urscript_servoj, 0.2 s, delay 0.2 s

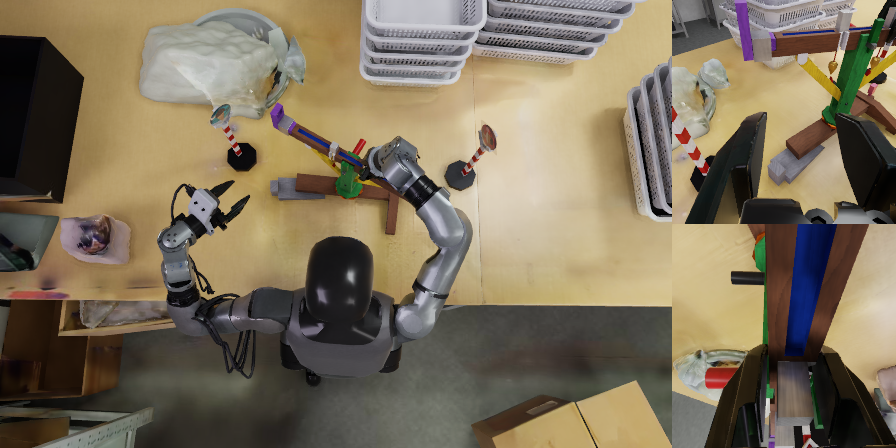R joints -134 -43 95 23 -102 -64 -47, 323 -19 241, 12 32 -94, -91 41 3, 25. L joints 5 62 67 -26 -60 59 -57, 235 244 275, 75 -61 -25, -63 -78 0, 41. Camera -48 9 1340, 21 2 -98, 10 -100 0
servoj([-2.3447, -0.7571, 1.6500, 0.3945, -1.7734, -1.1176, -0.8175]) # right
rq_move(179) # right
servoj([0.0925, 1.0880, 1.1735, -0.4501, -1.0527, 1.0297, -0.9900]) # left
rq_move(126) # left

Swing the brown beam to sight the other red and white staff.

servoj([-2.3927, -0.7391, 1.8656, 0.4443, -1.8385, -0.8080, -1.0390]) # right
rq_move(186) # right
rq_move(125) # left
